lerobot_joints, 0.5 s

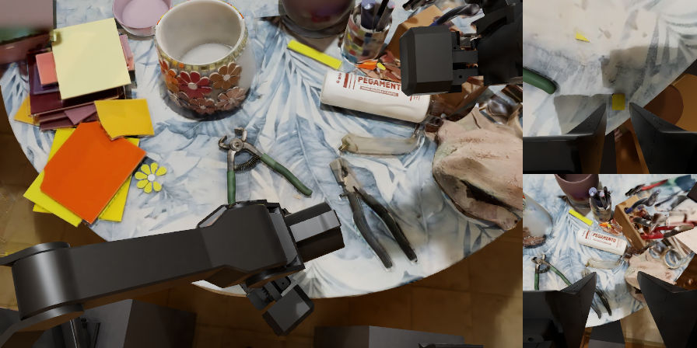R joints 5 91 104 -80 0 -5, 343 -220 265, 39 4 -92, 16 -99 3, 50. L joints -63 98 58 -50 0 -19, 124 0 21, -1 0 -100, -70 -72 0, 25. Camera 50 -20 678, 34 4 -94, 10 -99 0
{"right_j1.pos": 5.0, "right_j2.pos": 91.2, "right_j3.pos": 103.9, "right_j4.pos": -79.7, "right_j5.pos": -0.1, "right_j6.pos": -4.6, "right_grip.pos": 58, "left_j1.pos": -63.4, "left_j2.pos": 97.7, "left_j3.pos": 57.6, "left_j4.pos": -50.2, "left_j5.pos": 0.2, "left_j6.pos": -19.3, "left_grip.pos": 29}

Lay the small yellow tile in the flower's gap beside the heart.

{"right_j1.pos": 5.0, "right_j2.pos": 91.2, "right_j3.pos": 103.9, "right_j4.pos": -79.7, "right_j5.pos": -0.1, "right_j6.pos": -4.6, "right_grip.pos": 58, "left_j1.pos": -63.4, "left_j2.pos": 98.6, "left_j3.pos": 56.4, "left_j4.pos": -48.1, "left_j5.pos": 0.3, "left_j6.pos": -19.8, "left_grip.pos": 8}
